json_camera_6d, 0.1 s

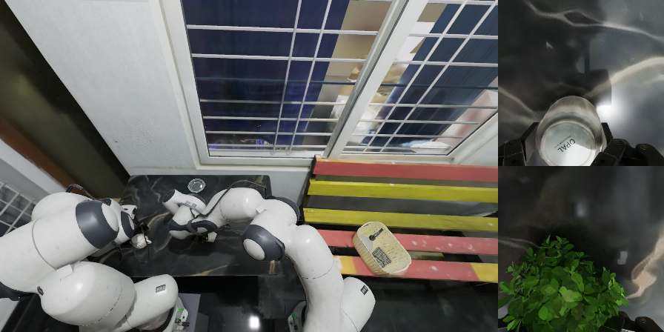R -216 370 1064, 35 69 64, 31 -73 61, 67. L -560 371 1019, -2 63 78, 72 -53 45, 70. Camera 1081, 3 -64 -77
{"right": {"position": [-0.216, 0.370, 1.064], "rotation": [-0.884, 0.016, 0.467, 0.310, -0.727, 0.612], "gripper": 0.067}, "left": {"position": [-0.560, 0.371, 1.019], "rotation": [-0.696, -0.567, 0.441, 0.718, -0.531, 0.451], "gripper": 0.070}}

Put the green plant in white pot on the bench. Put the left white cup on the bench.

{"right": {"position": [-0.208, 0.357, 1.045], "rotation": [-0.866, -0.012, 0.501, 0.348, -0.733, 0.585], "gripper": 0.026}, "left": {"position": [-0.560, 0.371, 1.019], "rotation": [-0.696, -0.565, 0.443, 0.718, -0.530, 0.451], "gripper": 0.030}}
